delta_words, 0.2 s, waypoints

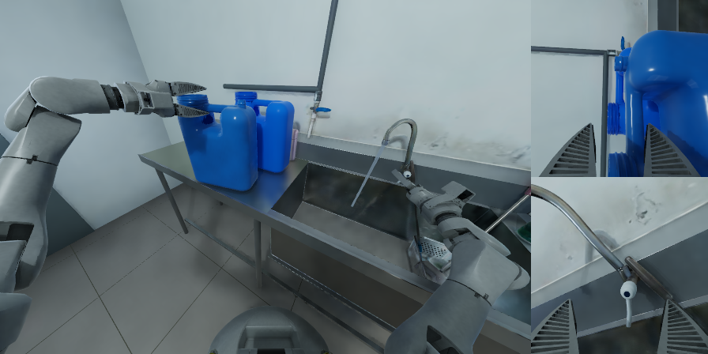R 629 364 547, 26 3 97, 86 45 -24, 119. L -232 66 621, 63 10 77, -4 99 -10, 71. Base. Camera 806, 0 55 84, 100 -1 0

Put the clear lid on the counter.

R right 0 open 1 L up 2 tipaway 0 open 1 B500500500
